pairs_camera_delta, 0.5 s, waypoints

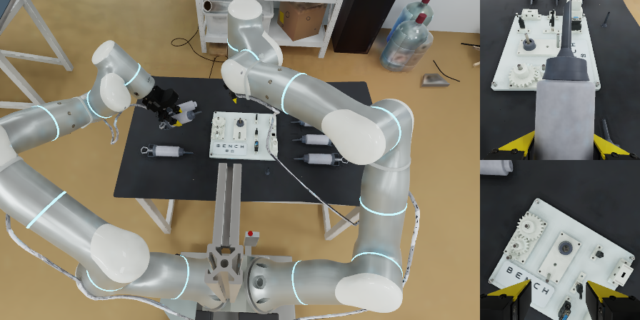R 3 -247 1077, -3 49 87, 88 -39 25, 47. L -250 -167 1117, 51 46 72, -8 87 -49, 43. Camera 1034, 3 -49 -87

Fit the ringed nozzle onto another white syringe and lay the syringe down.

R: position x=+0 y=+16 z=+68 rotation rx=+0.0 ry=+0.0 rz=-0.2 grip=+1 | L: position x=-55 y=+19 z=+63 rotation rx=+1.2 ry=-18.4 rz=+7.6 grip=-15
